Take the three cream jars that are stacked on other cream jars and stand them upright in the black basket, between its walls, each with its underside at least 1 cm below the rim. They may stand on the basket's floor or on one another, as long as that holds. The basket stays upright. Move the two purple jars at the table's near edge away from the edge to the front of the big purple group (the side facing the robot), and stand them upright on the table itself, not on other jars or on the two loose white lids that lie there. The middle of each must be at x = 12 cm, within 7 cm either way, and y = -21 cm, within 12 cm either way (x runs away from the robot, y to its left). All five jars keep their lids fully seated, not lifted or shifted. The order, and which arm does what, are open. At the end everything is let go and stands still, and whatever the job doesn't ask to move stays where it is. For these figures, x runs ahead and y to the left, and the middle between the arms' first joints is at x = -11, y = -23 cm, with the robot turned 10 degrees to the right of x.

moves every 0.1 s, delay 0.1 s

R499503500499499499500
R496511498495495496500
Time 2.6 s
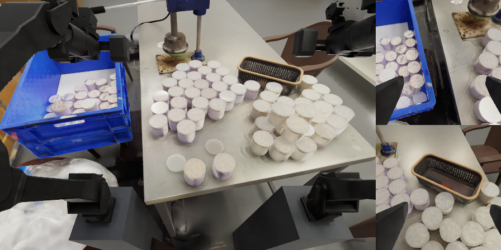C551 R587569372500563577600501499087 L437573373499566575600501501087

R493523495490489493500
R490533491486483490500
R487539488483479489500
R487542484481476489500
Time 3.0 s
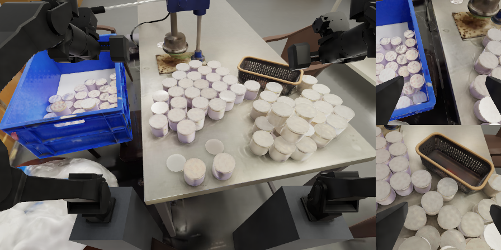C551 R584581368494577564598491520087 L437573373499566575600501501087

R485543480480474490500
R485541477481473492500
R486536475482473494500
R488530475484475497500
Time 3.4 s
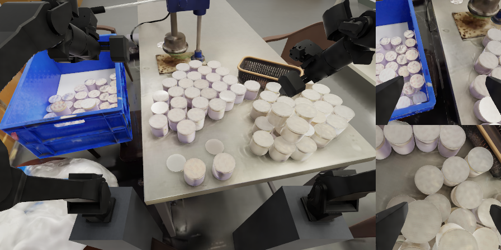C551 R579595361486590541585490552087 L437573373499566575600501501087

R490524478487478498500
R492516483490483499500
R495510489494490500500
R498503496498496500500
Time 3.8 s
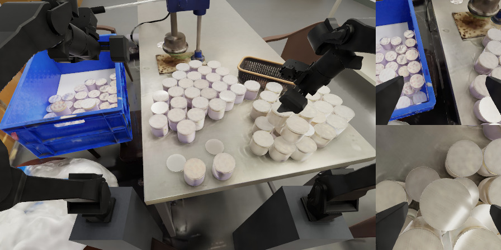C551 R576604353480596520567499575087 L437573373499566575600501501087

hold
hold
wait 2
R500504501
R501510501
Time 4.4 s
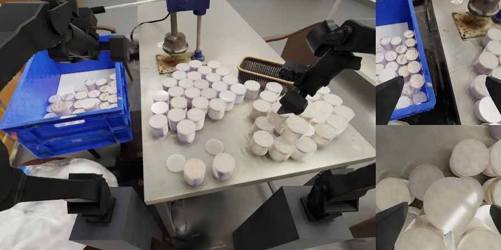C551 R576605352480596518565500576087 L437573373499566575600501501087

R501514501
R501513502
R501513501
R501513501
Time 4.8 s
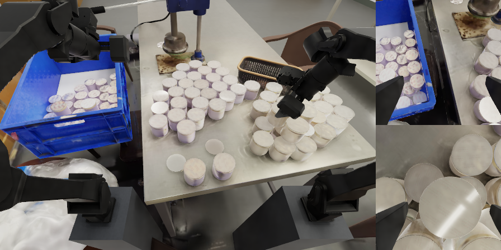C551 R576610353480596518565499576087 L437573373499566575600501501087

R500510500
R500507500
R500503500500500500495
R500501499500500500495
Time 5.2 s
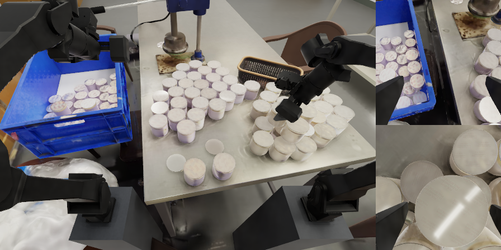C551 R576613353480596518565499576082 L437573373499566575600501501087

R500500500500500500491
R500500500500500500491
R500500500500500500491
R500500500500500500491
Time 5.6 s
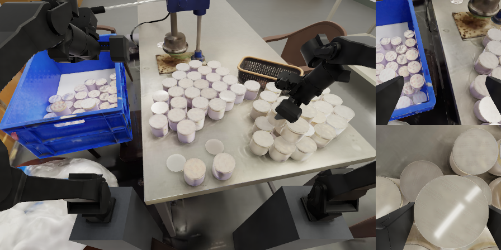C551 R576613353480596518565499576068 L437573373499566575600501501087

R500500500500500500491
R500500500500500500491
R500500500500500500491
R500500500500500500491
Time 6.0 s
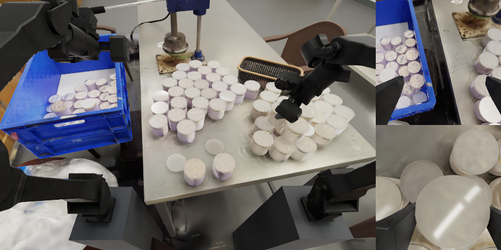C551 R576613353480596518565500576063 L437573373499566575600501501087

R500500500500500500495
R500500500500500500495
R500497500500500500495
R500493500500500500506
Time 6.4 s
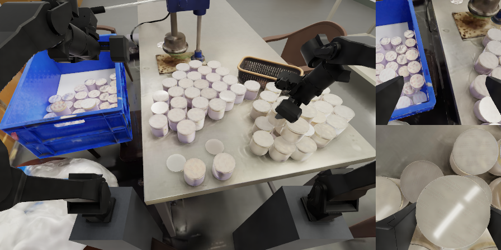C551 R576613352480596518565500576062 L437573373499566575600501501087

R500488500
R500486500
R500485501
R500485501
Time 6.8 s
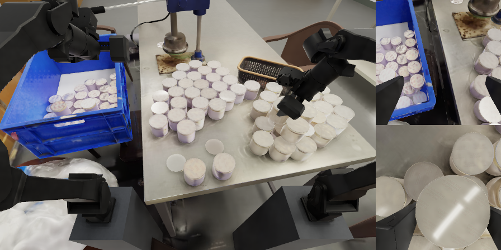C551 R576608352480596518565500576063 L437573373499566575600501501087

R500486500
R500486500
R500485500
R500485500
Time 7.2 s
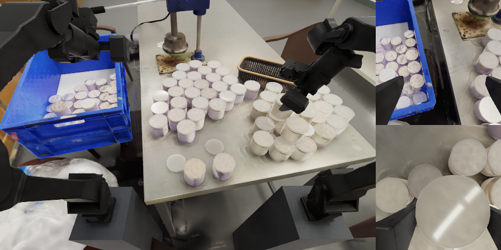C551 R576602353480596518565500576063 L437573373499566575600501501087

R500485500
R500486500
R500486501
R500485501
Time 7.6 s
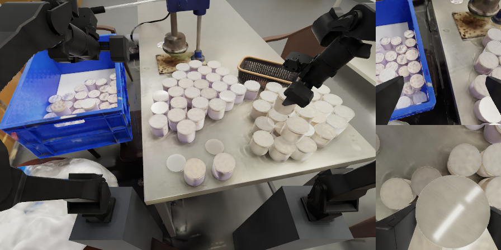C551 R576597353480596518565500576063 L437573373499566575600501501087

R500491500
R500497500
hold
hold
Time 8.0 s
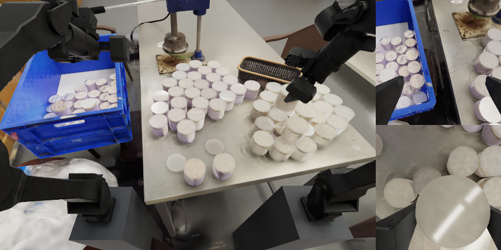C551 R576595353480596518565500576063 L437573373499566575600501501087

hold
R501499503500502500500
R503499509500505500500
R505497518500510499500
R508497526500515498500
R512497534500519497500
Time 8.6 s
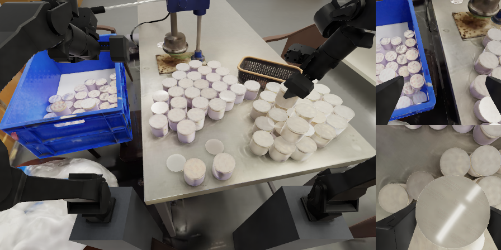C551 R578594359484597520574499567063 L437573373499566575600501501087

R515497540500523497500
R517498545501526498500
R518500548502529498500
R519502550503530498500
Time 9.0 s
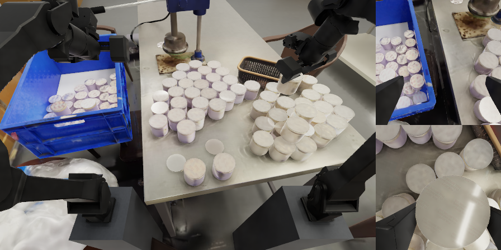C551 R584594376494597524592496538063 L437573373499566575600501501087

R521504551504531498500
R522506551506532498500
R522508548506531499500
R521509544507530499500
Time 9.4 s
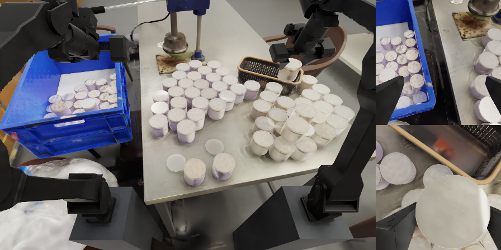C551 R592597396510595530600492495063 L437573373499566575600501501087

R520510540508528500500
R518511535507525500500
R516510530507521500500
R513509523506517500500
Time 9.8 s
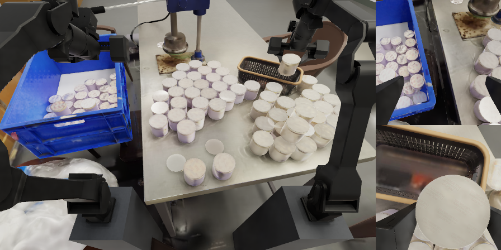C551 R600602410521592533591493460063 L437573373499566575600501501087

R510506517505513500500
R506503510503508500500
R503500504502503500500
hold
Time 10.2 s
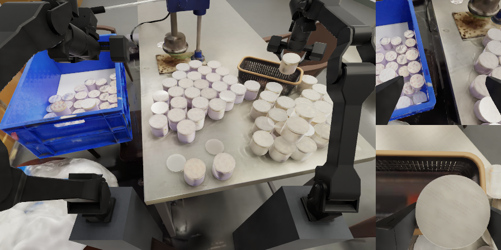C551 R603604415526590534586495449063 L437573373499566575600501501087

hold
hold
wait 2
R500505500499500501500
R502510501498500501500
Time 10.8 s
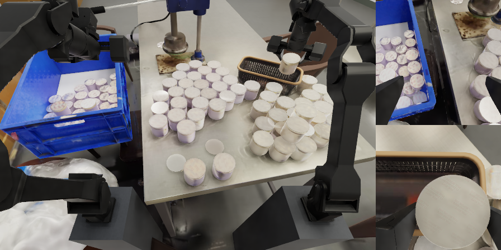C551 R603604415525590534586495449063 L437573373499566575600501501087

R502514501497499502500
R502515501496499502500
R502514501497500502500
R502513502497500501500
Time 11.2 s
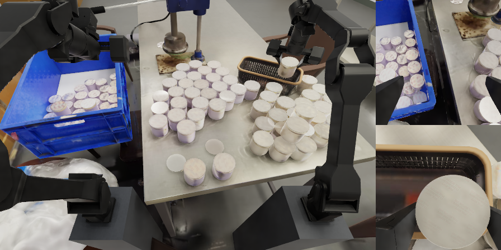C551 R603610415523593530587495450063 L437573373499566575600501501087

R501514501
R500514502497500501500
R500514501497500501500
R500513502498500502500
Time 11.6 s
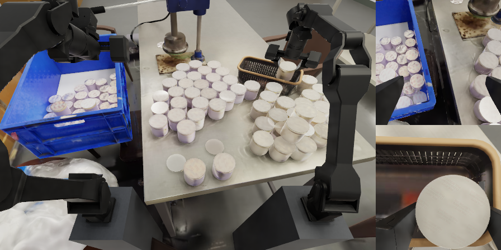C551 R603615416522594527587494450063 L437573373499566575600501501087

R501513501
R501514501498500501500
R501515501497500501500
R501513501497500501500
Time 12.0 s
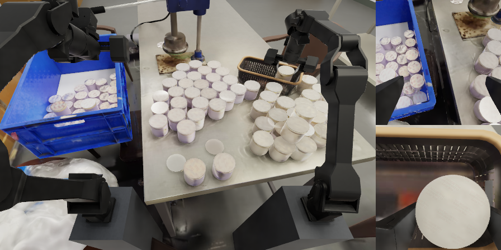C551 R604621416520595525587495450063 L437573373499566575600501501087

R500513500
R501513501498500501500
R500509500
R500507500
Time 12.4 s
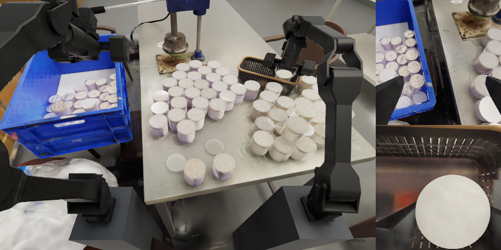C551 R604625416519596522587494451063 L437573373499566575600501501087

R500506500
R500505501
R500504500
R500502500499500501514
